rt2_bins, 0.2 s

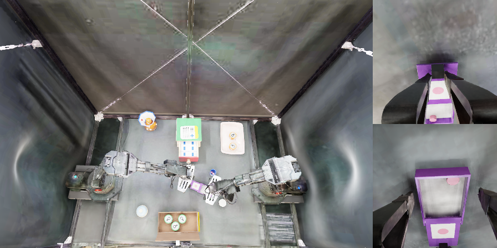R -39 -121 19, 3 12 -99, -94 35 1, 70. L 4 -16 31, -6 -16 -99, 93 -36 0, 14. Camera -212 17 1258, 43 -1 -90, 1 -100 1

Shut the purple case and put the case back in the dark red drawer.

0 128 128 128 128 128 128 13 128 128 128 128 128 128 255
